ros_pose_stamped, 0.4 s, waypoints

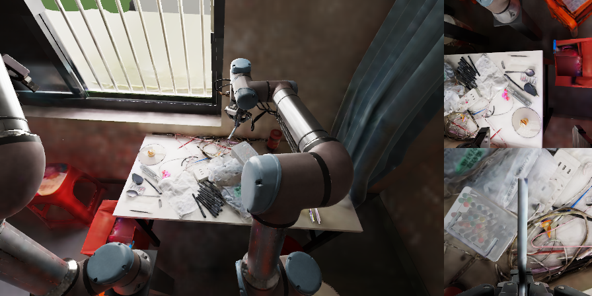R 611 -97 279, 8 -5 -100, 38 93 -2, 9. L 383 580 568, 5 -34 -94, 1 94 -34, 88. Camera -103 -30 938, 64 0 -77, 4 -100 3
right_pose: {position: {x: 0.6111, y: -0.0973, z: 0.2791}, orientation: {x: 0.193, y: 0.980, z: -0.017, w: 0.044}}
right_gripper: {position: 0.0089}
left_pose: {position: {x: 0.3830, y: 0.5802, z: 0.5676}, orientation: {x: 0.000, y: 0.985, z: -0.173, w: 0.026}}
left_gripper: {position: 0.0875}

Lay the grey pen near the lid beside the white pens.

right_pose: {position: {x: 0.5529, y: -0.2803, z: 0.3437}, orientation: {x: 0.129, y: 0.991, z: -0.007, w: 0.040}}
right_gripper: {position: 0.0000}
left_gripper: {position: 0.0876}
